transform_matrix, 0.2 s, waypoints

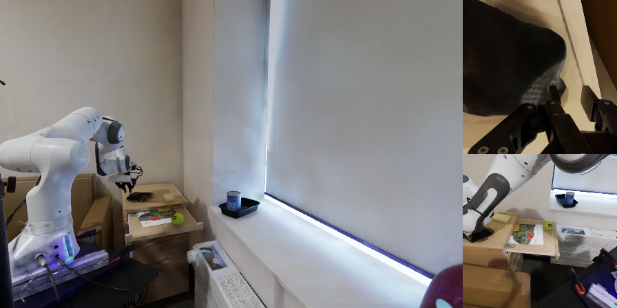R 670 485 52, 32 19 -93, -51 86 0, 31. Camera -364 -844 524, 88 46 -13, 46 -89 2
matrix: -0.795 -0.515 0.322 0.670 -0.478 0.857 0.190 0.485 -0.374 -0.003 -0.927 0.052; gripper: 0.031

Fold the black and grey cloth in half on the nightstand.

matrix: -0.793 -0.519 0.319 0.674 -0.484 0.855 0.187 0.488 -0.370 -0.007 -0.929 0.043; gripper: 0.032
